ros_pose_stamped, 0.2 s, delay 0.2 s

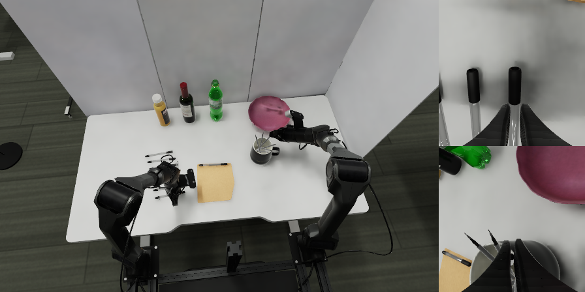R 430 -236 126, 48 61 -63, 16 -77 -62, 2. L 244 187 24, 1 7 -100, -99 -13 -2, 8. Camera -133 16 1063, 49 -2 -87, -8 -100 -2
right_pose: {position: {x: 0.4301, y: -0.2356, z: 0.1256}, orientation: {x: -0.903, y: 0.012, z: -0.263, w: 0.341}}
right_gripper: {position: 0.0024}
left_pose: {position: {x: 0.2441, y: 0.1867, z: 0.0240}, orientation: {x: -0.752, y: 0.658, z: 0.017, w: 0.028}}
left_gripper: {position: 0.0083}

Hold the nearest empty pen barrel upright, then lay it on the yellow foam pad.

right_pose: {position: {x: 0.4314, y: -0.2415, z: 0.2179}, orientation: {x: -0.901, y: -0.007, z: -0.267, w: 0.341}}
right_gripper: {position: 0.0000}
left_pose: {position: {x: 0.2525, y: 0.1591, z: 0.0864}, orientation: {x: -0.809, y: 0.536, z: -0.243, w: 0.015}}
left_gripper: {position: 0.0000}
